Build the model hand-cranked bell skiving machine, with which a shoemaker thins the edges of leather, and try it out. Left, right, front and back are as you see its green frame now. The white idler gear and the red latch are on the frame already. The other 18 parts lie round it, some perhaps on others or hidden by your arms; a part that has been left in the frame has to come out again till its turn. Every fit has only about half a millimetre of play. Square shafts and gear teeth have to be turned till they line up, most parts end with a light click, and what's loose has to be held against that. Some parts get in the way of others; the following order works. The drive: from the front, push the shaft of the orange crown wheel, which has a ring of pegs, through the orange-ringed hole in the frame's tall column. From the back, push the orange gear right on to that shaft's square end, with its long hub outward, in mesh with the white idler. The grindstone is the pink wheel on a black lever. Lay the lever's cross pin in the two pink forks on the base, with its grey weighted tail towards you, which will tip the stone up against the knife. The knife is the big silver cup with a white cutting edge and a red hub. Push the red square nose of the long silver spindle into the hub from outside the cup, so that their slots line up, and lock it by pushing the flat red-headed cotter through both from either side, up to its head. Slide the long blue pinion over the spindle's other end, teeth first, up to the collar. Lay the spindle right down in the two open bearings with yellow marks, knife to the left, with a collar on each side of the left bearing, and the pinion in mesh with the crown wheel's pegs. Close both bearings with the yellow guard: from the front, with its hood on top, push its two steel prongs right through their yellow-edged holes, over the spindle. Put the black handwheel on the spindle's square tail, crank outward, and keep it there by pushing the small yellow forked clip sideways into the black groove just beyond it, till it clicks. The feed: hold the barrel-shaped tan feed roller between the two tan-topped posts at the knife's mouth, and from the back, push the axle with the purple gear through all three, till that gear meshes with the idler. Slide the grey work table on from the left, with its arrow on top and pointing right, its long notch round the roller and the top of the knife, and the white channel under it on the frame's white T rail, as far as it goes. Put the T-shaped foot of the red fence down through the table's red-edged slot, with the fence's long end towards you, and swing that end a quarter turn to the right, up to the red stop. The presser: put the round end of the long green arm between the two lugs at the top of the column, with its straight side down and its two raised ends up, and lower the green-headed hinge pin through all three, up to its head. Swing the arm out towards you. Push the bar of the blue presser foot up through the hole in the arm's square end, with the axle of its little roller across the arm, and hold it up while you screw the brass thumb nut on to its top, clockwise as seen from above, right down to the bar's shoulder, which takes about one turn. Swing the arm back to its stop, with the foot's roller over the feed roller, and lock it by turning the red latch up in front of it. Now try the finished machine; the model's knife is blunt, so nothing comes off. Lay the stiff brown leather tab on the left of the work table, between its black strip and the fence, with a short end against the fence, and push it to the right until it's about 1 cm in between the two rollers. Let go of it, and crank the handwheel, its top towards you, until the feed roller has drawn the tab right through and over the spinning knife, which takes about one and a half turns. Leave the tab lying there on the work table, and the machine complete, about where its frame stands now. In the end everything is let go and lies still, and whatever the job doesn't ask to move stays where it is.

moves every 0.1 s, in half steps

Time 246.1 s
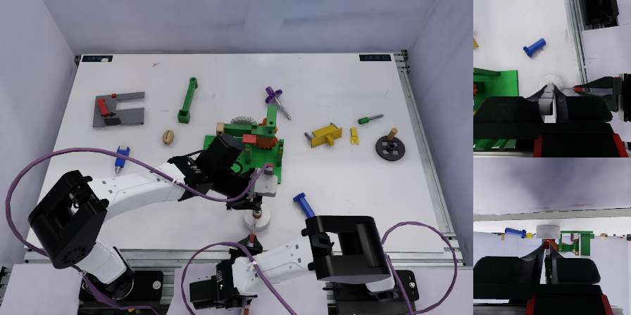C561 R504726317512579560402499521010 L512713333578561486483499401013

L500500500500500500488
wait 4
R502500508
R505498512
R506498515499500502491
R504498514
R503498511
R503500506
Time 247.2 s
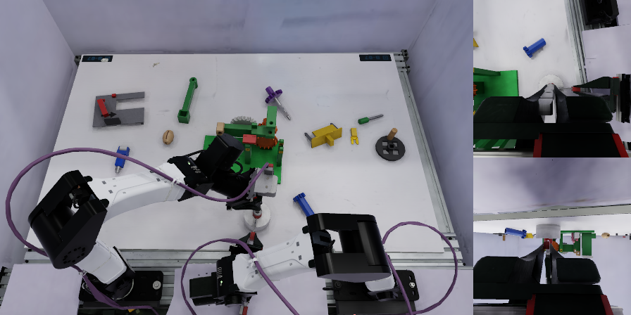C561 R504726318512579560403498523010 L512713333578561486483499401013

R504500505
R504500505
R504500505
R504504505499496497491
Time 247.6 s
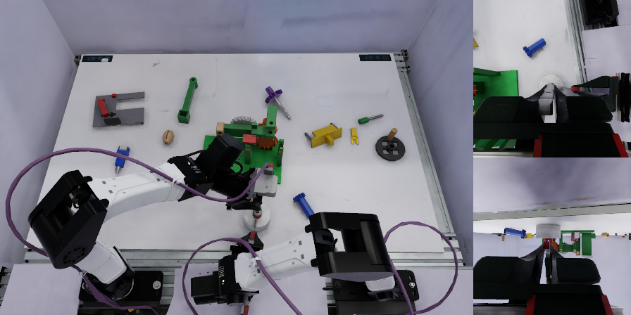C561 R504726318512579560402498522010 L512713333578561486483499401013

R503506504499494497491
R503506502
R501504503
hold
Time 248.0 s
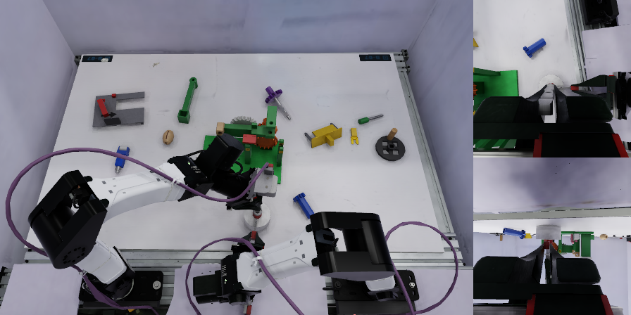C561 R504727319511579560402499520010 L512713333578561486483499401013

hold
R501500503
hold
R503500504
R503500504
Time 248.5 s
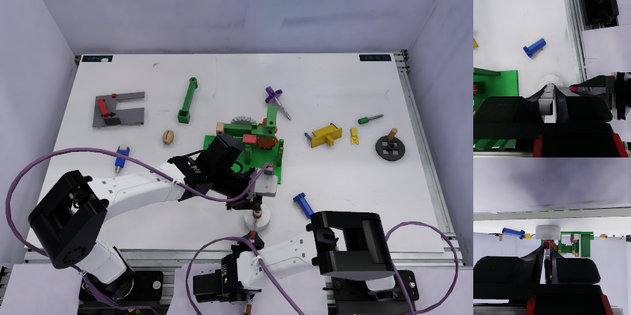C561 R504727319511579560402499519010 L512713333578561486483499401013

R501500503
R500498504
hold
R500498504
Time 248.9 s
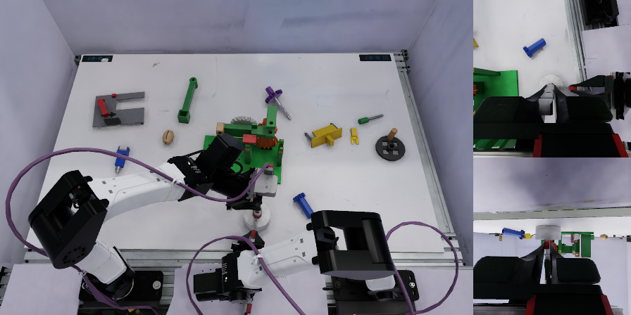C561 R505727320511579560402499519010 L512713333578561486483499401013

hold
R501500503
R501500503
R500500504
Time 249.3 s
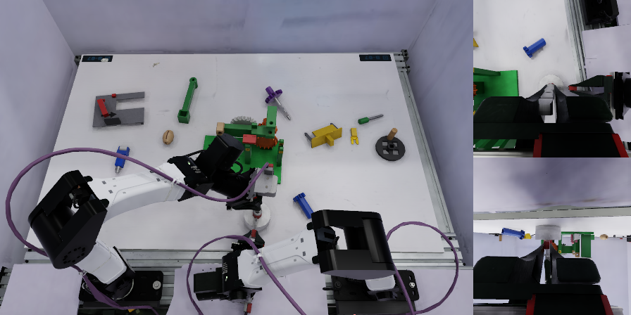C561 R505727320511579560402499519010 L512713333578561486483499401013

R500498504
R500498504
R500498504
hold
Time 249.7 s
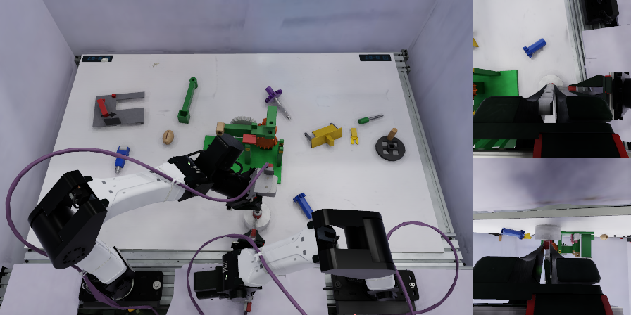C561 R505727320511579560402499520010 L512713333578561486483499401013

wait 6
R500500504
R501500507503500499491
R502500508
R502500508
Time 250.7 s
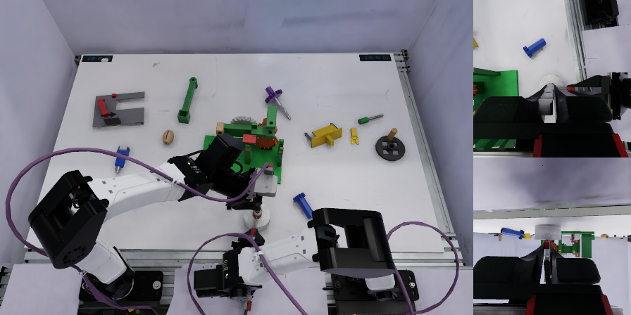C561 R505727321511579560402499519010 L512713333578561486483499401013

R502500508
R501500507
R501500510
R501500510
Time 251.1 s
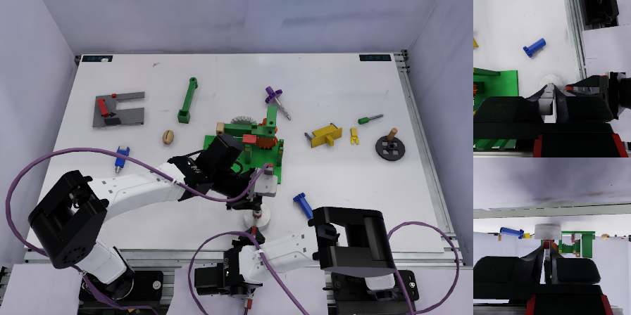C561 R505727322511579560402499520010 L512713334578561486483500401013

R502500513
R501500514
R502500517
R504500518 L500500496
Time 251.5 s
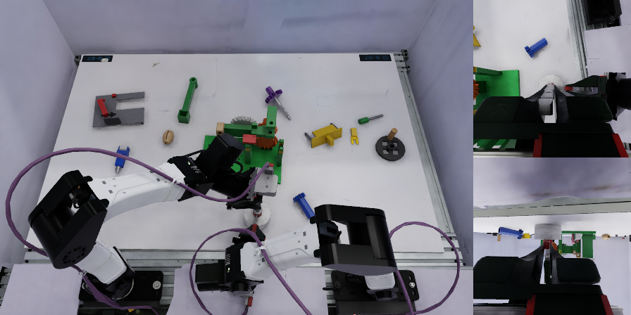C561 R505727324511579560402499519010 L512713334578562488484501401013

R504500518 L498500495
R504500518 L499500493
R502500517 L499500493
R504500518 L499500493
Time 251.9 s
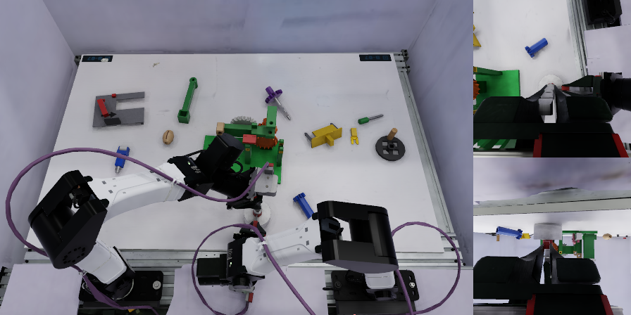C561 R506727326511579560402499519010 L512713334578562488484501401013

R504500518 L498500495
R503500515 L498500495
R503500515 L499500493
R503500515 L498502492
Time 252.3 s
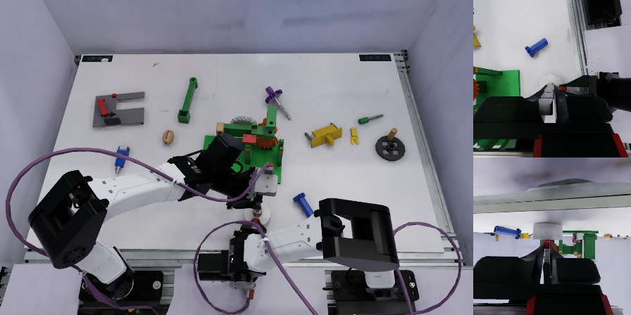C561 R506727328511579560402499519010 L512713334578562488484501401013

R504498514504500500491 L496504486493502501490
R504498514 L495506481490504501490
R503496511505502498491 L493508475489504503490
R505496512506502497491 L491508472486504504490
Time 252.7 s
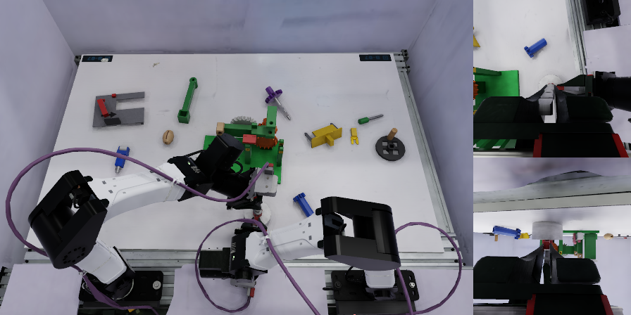C561 R506727329511579560402499519010 L512713334578561487483500401013

R505494512506502497491 L490510469485504506490
R503494511506502497491 L490512469485504506490
R504492514509502496491 L488514464482504508490
R506492515509502496491 L484516459479506509490
R506492515509502496491 L485516457479506509490
R506492515509502496491 L486516460479506509490
R506492515509502496491 L488514461480506507490
R506492515509502496491 L488514461480506507490
R506492515509502496491 L488514461480506507490
R506492515509502496491 L488514461480506507490
R506492515509502496491 L488514461480506507490
R506492515509502496491 L488514461480504507490
R504492514509502496491 L488514461480504507490
R502494508506500497491 L488512468484504505490
R502494505506500497491 L490510476488504505490
R499496502504500497491 L494506485492502502490
R498498499503498499491 L497504494497502501490
L498502499
R497500496500498500491 L499500502500500500490
R497500496500498500523 L499500502500500500522
R499500497500500500523 L499500502500500500522
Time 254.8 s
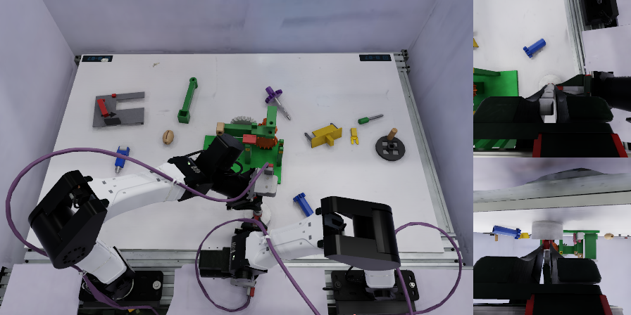C561 R507726330511578562402499519021 L512713332577561485482498402023

R497500496502500501521 L499502502500500500521
R496508486495498502500 L501500514507498499500
R495512481490498501500 L504498521510496499500
R495514481490498501500 L504498521510496499500
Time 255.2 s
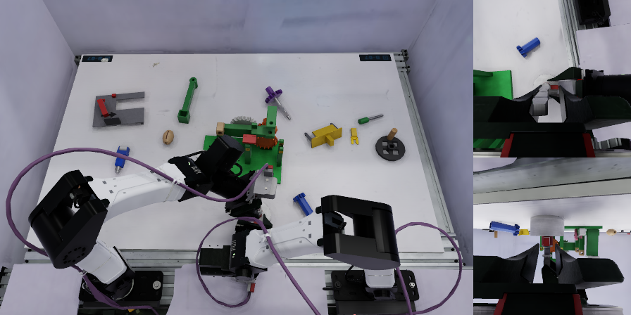C561 R507725331512576564402498520032 L511714331577561482481494402034

R495514484490498501500 L504498521510496499500
R495512484490498501500 L503496520510496499500
R496510486492500502500 L504496518510496499500
R495506488494500503500 L502496517508496498500
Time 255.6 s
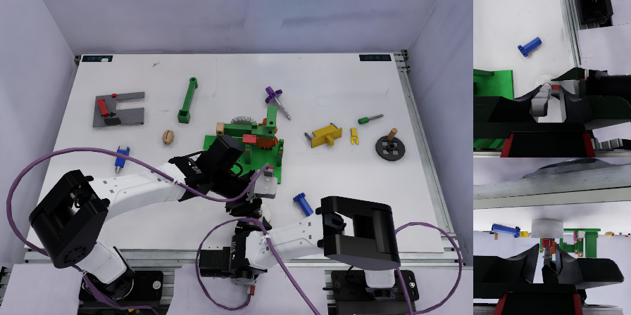C561 R507726329511578562402499519032 L511714332577562483482496402034

R494500490 L504496514506498497500
R493494492497500505500 L497488510
R491490492499502506500 L493484505
R493488496499502506500 L479468504
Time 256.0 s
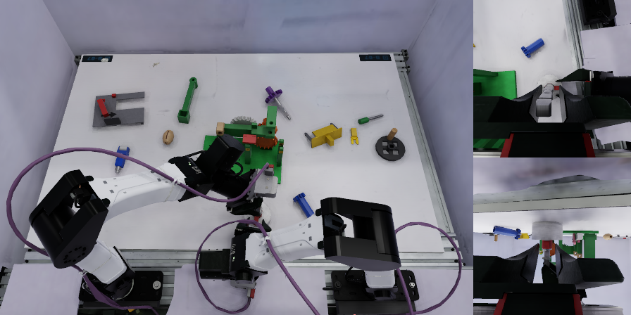C561 R506727328510579560402499518032 L512714333577561485482498402034

R494488499502502505500 L469450506
R493486501502502505500 L465440505
R493486501502502505500 L471434502
R493480496502502505500 L486446497
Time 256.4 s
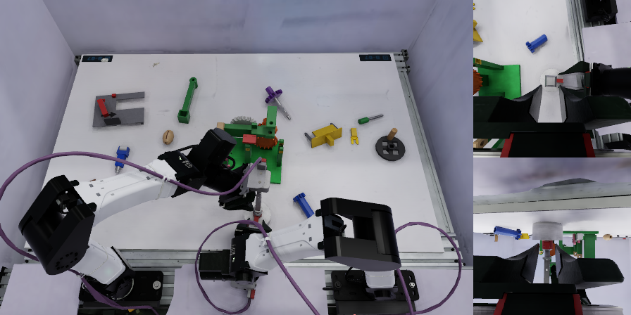C561 R506727328511580560402499518032 L507709335577563488484500401034

R491474491 L493462492
R491458475503504504500 L497472489497504498500
R491444463 L498472492497504496500
R490424456501510510500 L478458499498504495500
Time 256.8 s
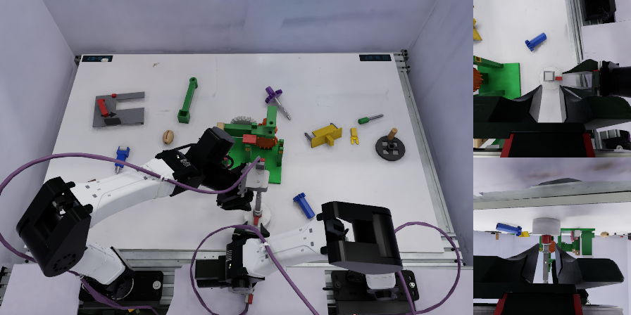C561 R504723323510579560402498518032 L506709334576564487484499401034

R495414456498516515500 L457446503498504495500
R502416464497520517500 L448440507500504496500
R512422475496526519500 L437440501500506496500
R521432482495528518500 L429446492497508498500
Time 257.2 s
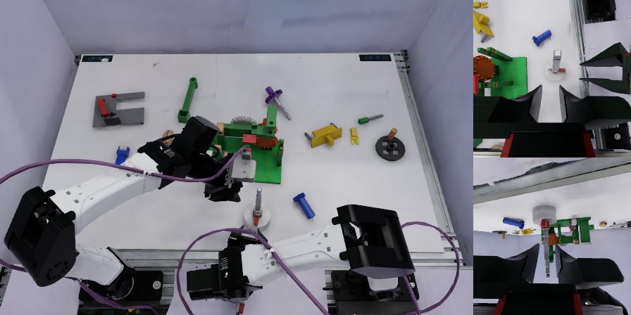C561 R502712317507581558404490525032 L498702338577563490486501401034

R527438488494530519500 L417450488494508499500
R522454494496524516500 L439460482494508499500
R522460498496524519500 L441458474494510499500
R525466505496528519500 L439456466492512498500
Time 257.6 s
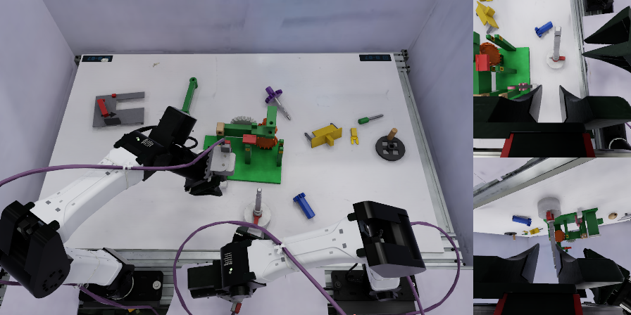C561 R505706316508583556408485536032 L488697340576564490486502401034

R526466510494532522500 L425448467493510496500
R531462515493538528500 L421440465492508493500
R535462520493542533500 L428440453492508493500
R540466523492546535500 L455456449491510492500
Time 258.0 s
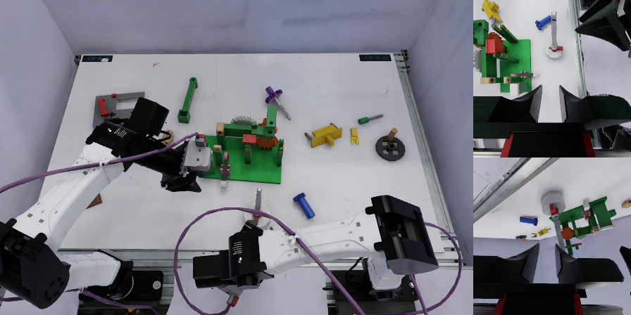C561 R510702317506585552417476550032 L476690339576564492487503401034

R545474523492548535500 L477472455490510494500
R547484522491548532505 L495484463488510493500
R552494522491550532505 L501486473490506494500
R551500519492550530505 L505486480491504492500
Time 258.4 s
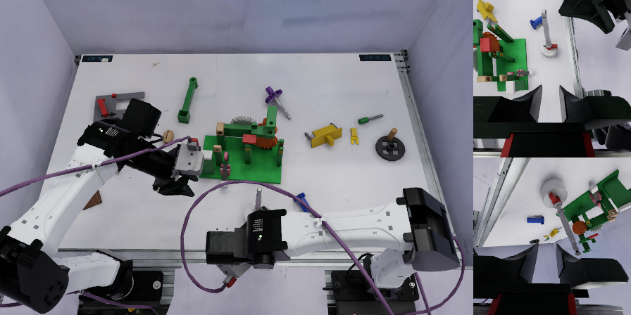C561 R516699321504588547434467568037 L474689336576564488484501401034

R548502517493550533500 L504486484492502493500
R544502516493548533500 L505486487494502494500
R540504515492548535500 L505490491496502495500
R535506515493548537500 L503494495
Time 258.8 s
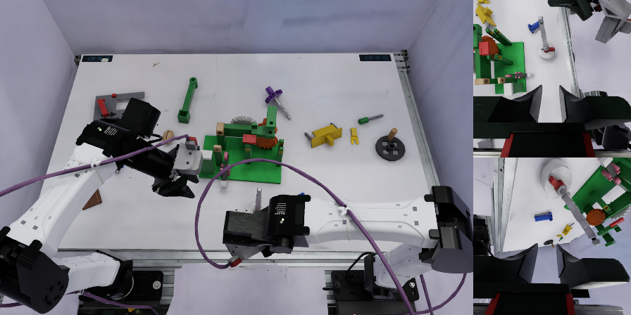C561 R524698323503590543455462581038 L474687334577562486483499402034

R531508515495548538500
R527512513495548538506
R524512514495550538506
R523514513496550539506
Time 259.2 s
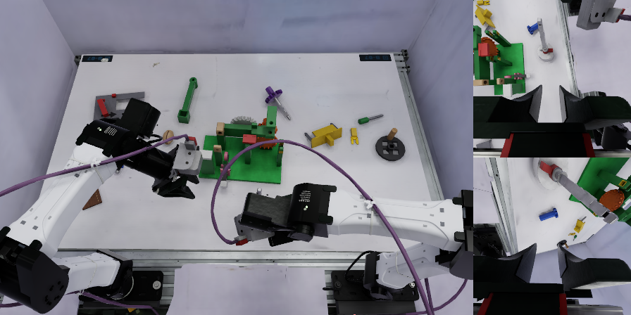C561 R531698325499591541480460589043 L475687334578561485482499402034

R520514513496550539500
R518514513497548542500
R514514512497548542500
R511516513497548542500
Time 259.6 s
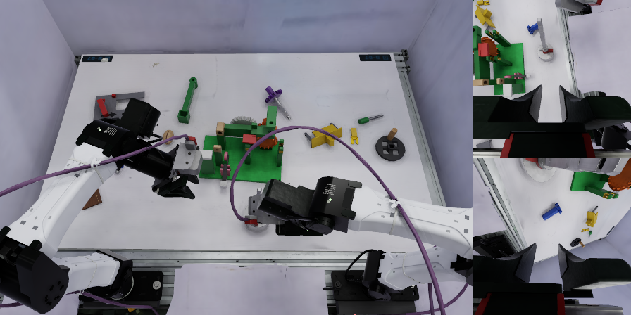C561 R537700325494592540507461592045 L475687334578561485482499402034

R509516512497548542500
R507518513498548540505
R504518514500548541505
R500518516499546543505
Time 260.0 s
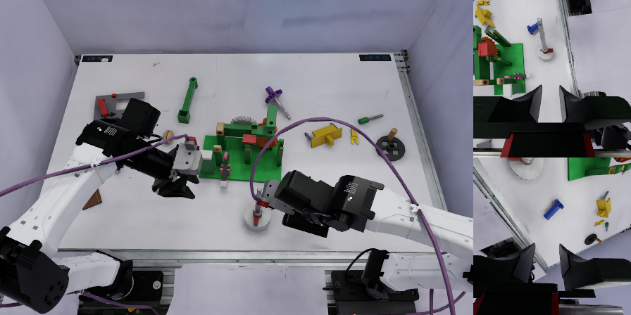C561 R541702326489591540533465588049 L475687334578561485482499402034

R497518517501548544500
R495518520501548544500
R492520523501546544500
R488522525502546545500
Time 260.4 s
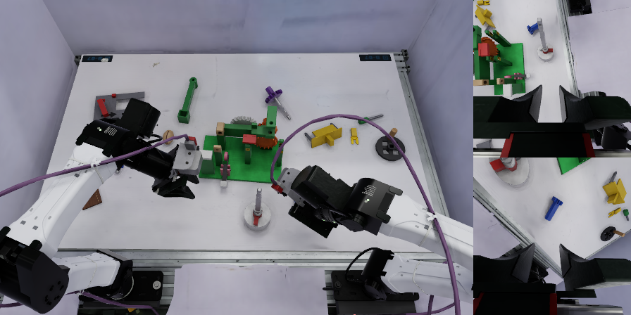C561 R544705327484589542556474578050 L475687334578561485482499402034

R486524529502546545500
R480528535504544546500
R478532543506544547500
R473542552506540542500
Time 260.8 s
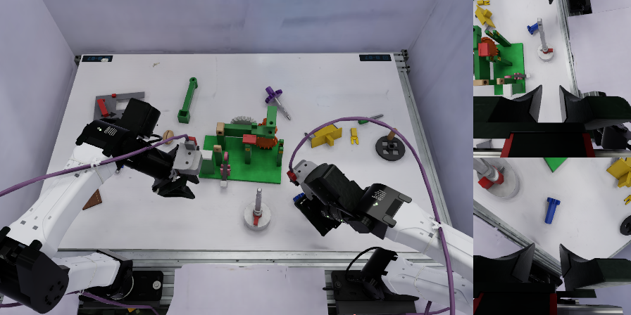C561 R546711328480587545575485564050 L475687334578561485482499402034

R470544554508534539500
R466538557510526535500
R465530554510520531500
R470522550511516525500
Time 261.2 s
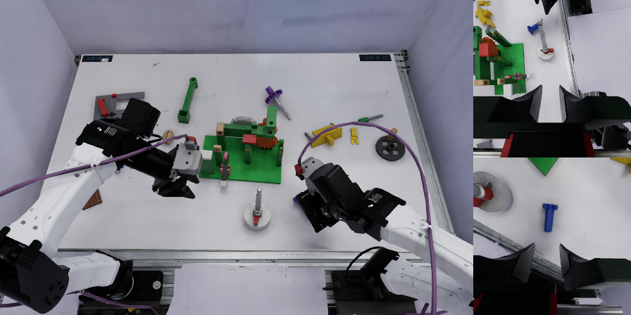C561 R545719332477585547584493554050 L475687334578561485482499402034

R473516544512512523500
R476514539513510519500
R480514535511508518500
R483512534510508515500
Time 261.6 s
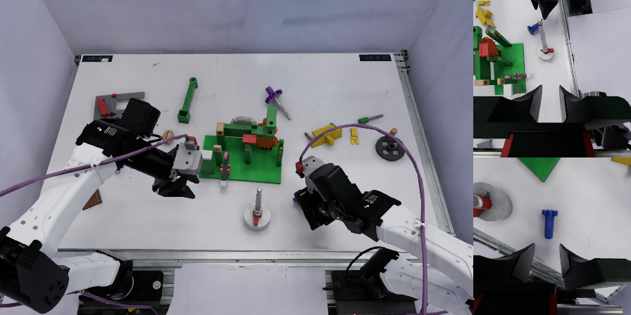C561 R544722335474583549586497551050 L475687334578561485482499402034

R486512533508508514500
R486512533509508512500
R486508529509506512500
R487504527508506511500
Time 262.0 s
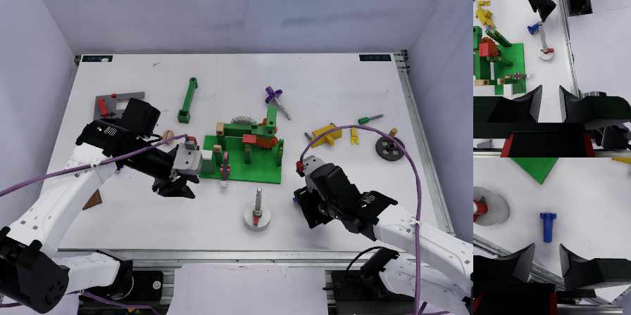C561 R544724336474583550587498549050 L475687334578561485482499402034

R489498524509506509500
R489496524509504509500
R488496521507504508500
R489496519507504508500
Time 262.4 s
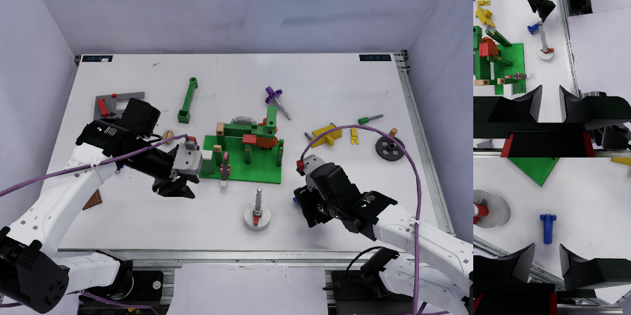C561 R543724337473582551588499548050 L475687334578561485482499402034

R490498517508504507500
R492498514506502506500
R494498510
R496496507
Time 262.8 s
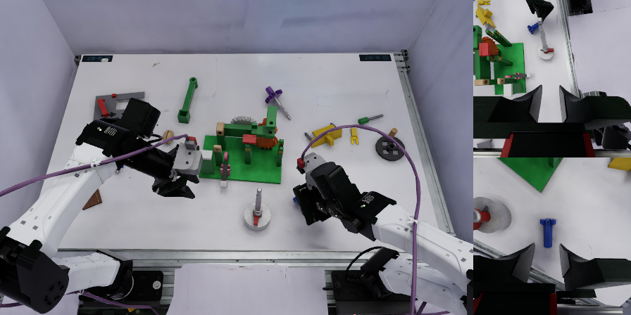C561 R542724339472580553588500547050 L474687334578561486482499402034

hold
hold
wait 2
R505510496497500496500
R508520493496498495500
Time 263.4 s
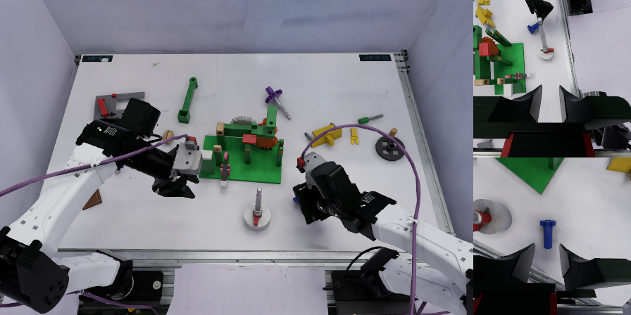C561 R542724339472580553588500547050 L474687334578561486482499402034

R508522493496498495500
R507518492
R504510497
hold
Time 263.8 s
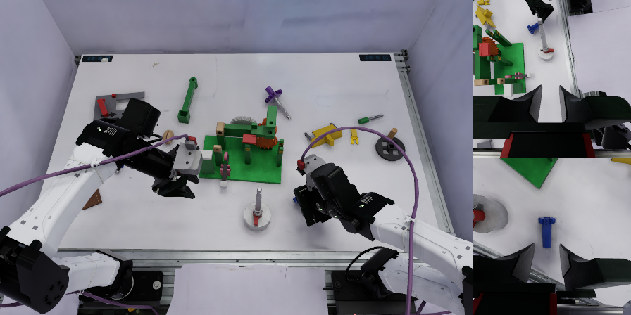C561 R543726339473581552588500547050 L474687334578561486482499402034

hold
R501504498
R498512503
R493518508503498499500
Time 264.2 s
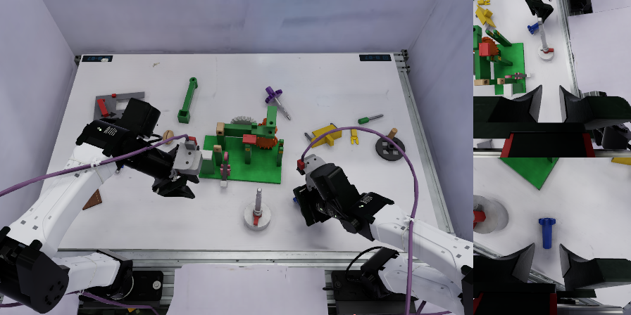C561 R543727339473581552588500547050 L474687334578561486482499402034

R490524513
R489522515
R487514518505498503500
R487510518507498504500
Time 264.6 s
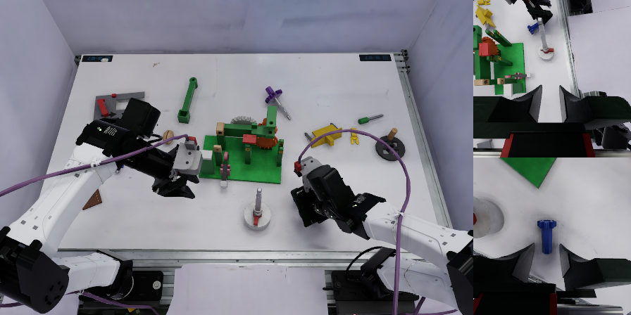C561 R542732340473581552589500547050 L474687334578561486482499402034

R489508515507498504500
R493510512505498503500
R494512510
R494510510
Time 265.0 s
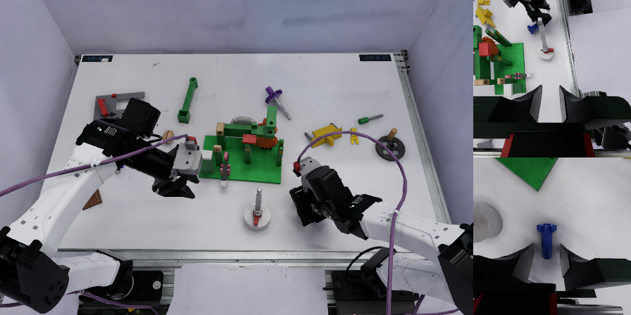C561 R541734341472580553589501546050 L474687334578561486482499402034

R495504509
R496500507
R497496505
R498498503
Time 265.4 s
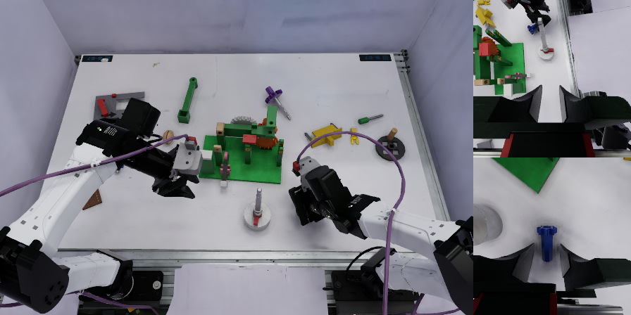C561 R541734342471580553589501546050 L474687334578561486482499402034

hold
hold
R502500501501498498460
R501500498501498498460
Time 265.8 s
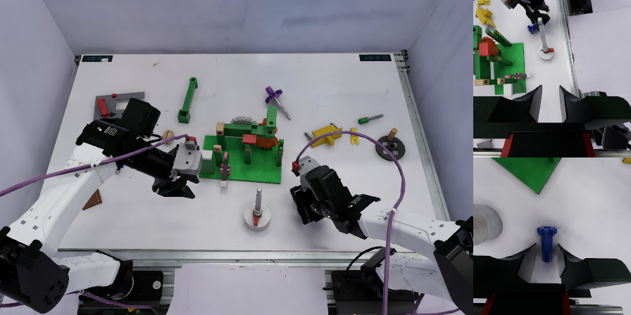C561 R541734342471579553588500547031 L474687334578561486482499402034

R501500498501500498460
R501500498500500500480
R501500498500500500480
R501500498500500500480
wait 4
R499490497 L506496506504500497500
R499482497 L512490511508500493500
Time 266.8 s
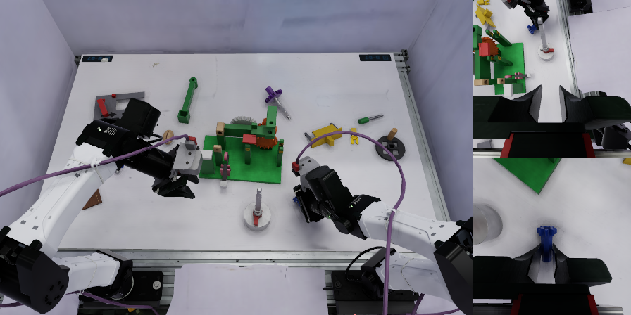C561 R541734342471579554588500547021 L475687334578561486482499402034

R499456493 L527478526519500486500
R500430488 L538464538530500480500
R502408480499498497490 L545454542534502476500
R504396472 L549444539536502472500
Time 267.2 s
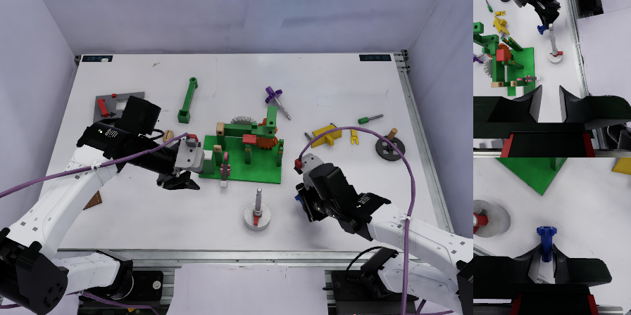C561 R540725340469578554587500549021 L478685340581558493483512402034

R513414464497498494490 L544444532532504472500
R531428453495494481490 L549446527533504470500
R543432448496490470490 L553444525535506467500
R538448462497492473490 L547450515528508470500
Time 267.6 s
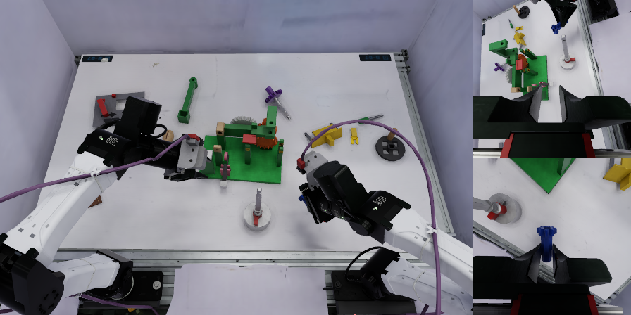C561 R542713334469579553584497554021 L482682345586551501485527405034

R538452473502486467490 L548446513530510467500
R540462481504482461490 L549446514534510464500
R537462487508474454490 L552450506538512462500
R531456494510470453490 L553446500541514459500
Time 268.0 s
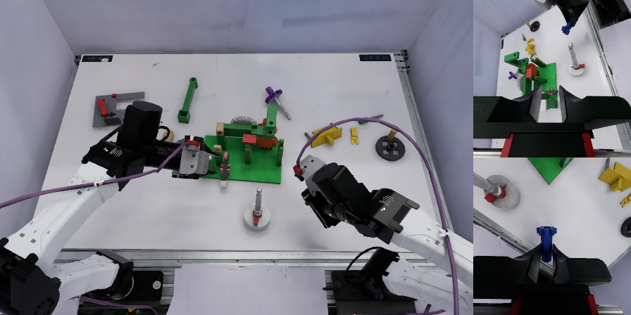C561 R545709331475583551576484563021 L487681347591541505487541410034

R529458502511470451490 L545440498538512462500
R527460508511470451490 L539440496533512466500
R524458511513468452490 L528444495524510474500
R522456514513468452490 L522452494517508482500
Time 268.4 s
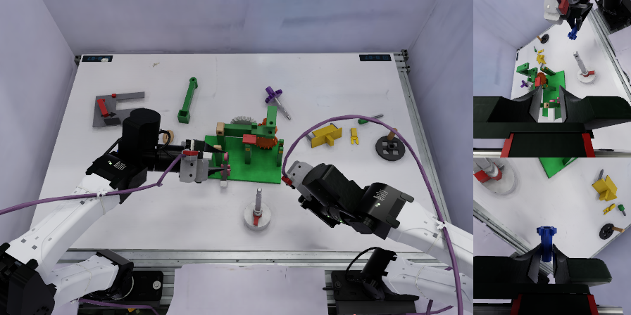C561 R547705331483585550560468574021 L491678348595529507490554416034

R516456516515466453490 L517460491510508487500
R514456519515466453490 L513466489506506490500
R512456520515466453490 L511470488505506491500
R510454519516466452490 L510472487505506491500
